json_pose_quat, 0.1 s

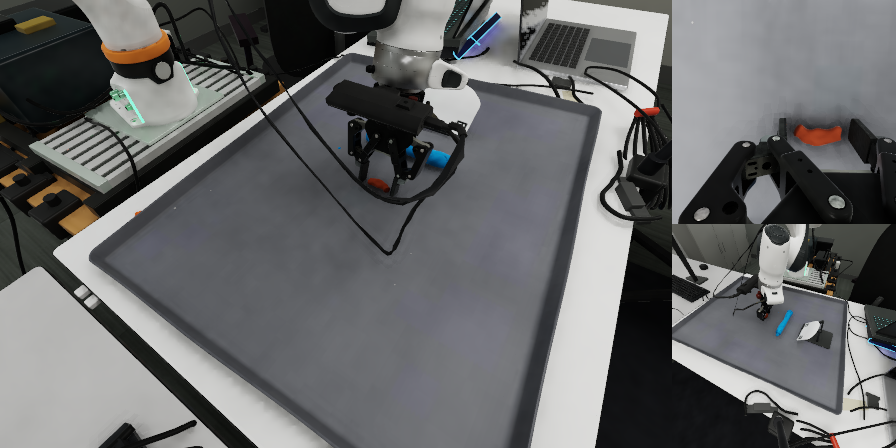R 564 31 12, 0 -26 -97, -100 0 0, 61. Camera 755 -345 412, -39 50 -77, 82 57 -4
{"arm": {"position": [0.564, 0.031, 0.012], "rotation": [0.093, 0.700, -0.703, 0.092], "gripper": 0.061}}

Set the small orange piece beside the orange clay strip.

{"arm": {"position": [0.564, 0.029, 0.013], "rotation": [0.095, 0.704, -0.698, 0.088]}}
